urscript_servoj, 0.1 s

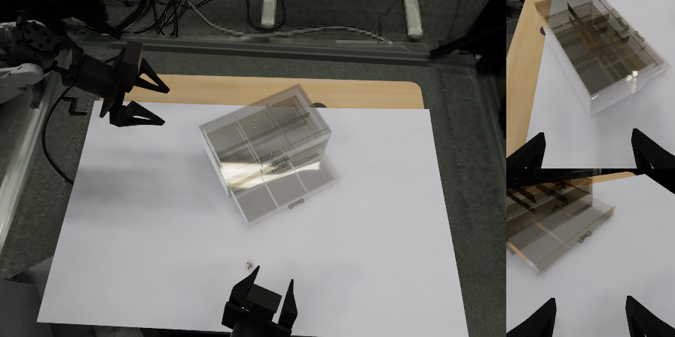R joints 9 -25 2 102 -10 -23 33, 562 -226 101, 72 55 -43, 61 -79 1, 57. L joints -2 29 -15 -117 22 54 11, 539 140 169, 64 -43 -63, -54 -84 2, 70. Camera 508 -273 726, 19 35 -92, 86 -50 -2
servoj([0.1545, -0.4383, 0.0414, 1.7887, -0.1778, -0.4055, 0.5828]) # right
rq_move(93) # right
servoj([-0.0393, 0.5077, -0.2558, -2.0443, 0.3887, 0.9418, 0.1945]) # left
rq_move(56) # left

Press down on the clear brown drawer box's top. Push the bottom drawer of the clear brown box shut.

servoj([0.0910, -0.4675, 0.0727, 1.7215, -0.1827, -0.3711, 0.6553]) # right
rq_move(91) # right
servoj([0.1037, 0.6403, -0.3856, -1.9886, 0.5477, 0.9491, 0.1395]) # left
rq_move(53) # left
